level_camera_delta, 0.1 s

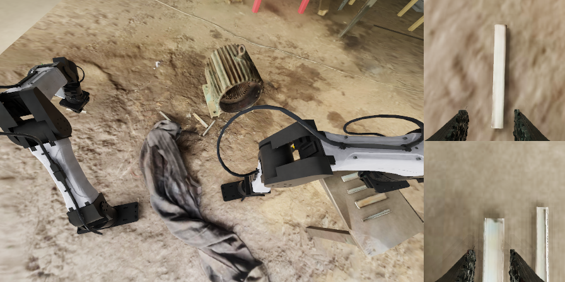R 515 403 105, 47 87 13, 25 1 -97, 29. L -578 616 442, -46 89 4, 12 2 99, 37. Camera 651, 9 90 44, 99 -10 0

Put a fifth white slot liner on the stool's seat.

R501499500500500500501 L497516503502500500499
